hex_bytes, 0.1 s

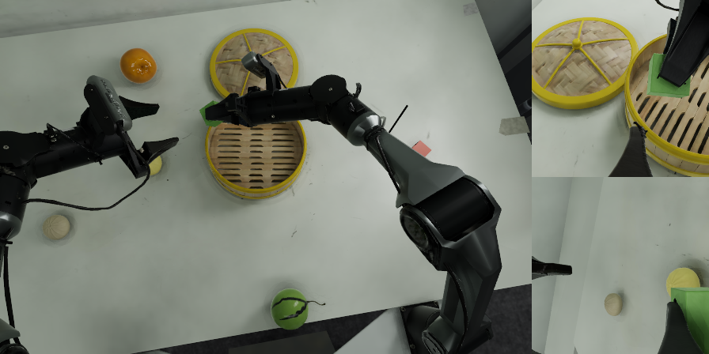R -92 597 290, -92 39 6, 39 88 28, 29. L -177 539 239, 69 55 48, 52 8 -85, 63. Camera 748, 0 96 27, 100 0 0

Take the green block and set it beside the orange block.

800800800800800800FFF8068028018008008005BB
